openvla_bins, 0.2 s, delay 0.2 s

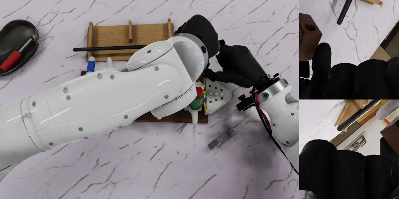R 132 -87 685, -99 2 17, -4 94 -33, 18, tips -12 -129 205, -5 -150 197, -24 -125 103, -9 -127 94, 10 -120 89. L 97 -94 647, 0 35 94, 48 -82 31, 27, tips -5 141 197, 0 169 189, -15 136 94, 0 135 82, 16 126 79. Camera 700, -2 -35 -93

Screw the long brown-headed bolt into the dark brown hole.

128 128 128 128 128 128 0 128 128 128 128 128 128 128 128 128 128 128 128 128 128 128 128 127 129 131 116 103 78 128 128 128 128 128 128 128 128 128 128 128 128 128 128 128
